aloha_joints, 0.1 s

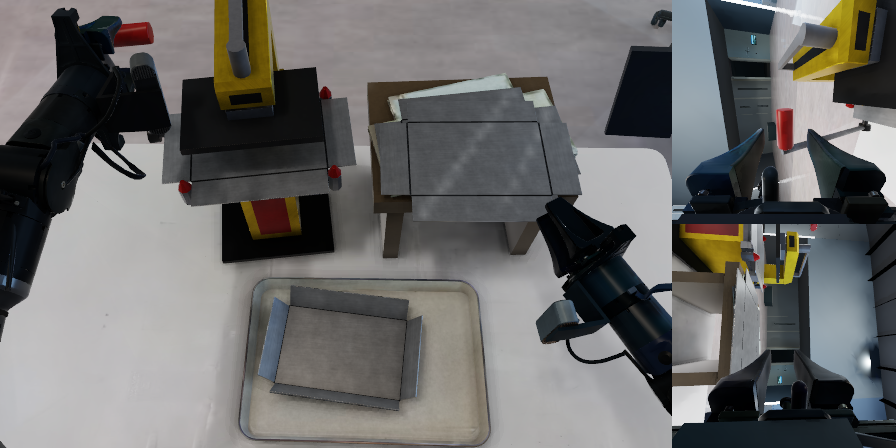R joints -10 70 -27 -52 -55 -53, 339 -224 289, 86 50 3, -3 -1 100, 28. L joints -5 83 -86 4 23 84, 461 272 427, 96 -5 -26, -26 -1 -96, 54. Camera -3 2 878, 49 4 -87, 3 -100 -3
[-0.094, 1.443, -1.508, 0.075, 0.402, 1.461, 0.54, -0.177, 1.229, -0.479, -0.905, -0.957, -0.918, 0.28]

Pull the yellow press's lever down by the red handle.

[-0.094, 1.443, -1.510, 0.075, 0.405, 1.457, 0.55, -0.180, 1.241, -0.458, -0.892, -0.935, -0.937, 0.28]
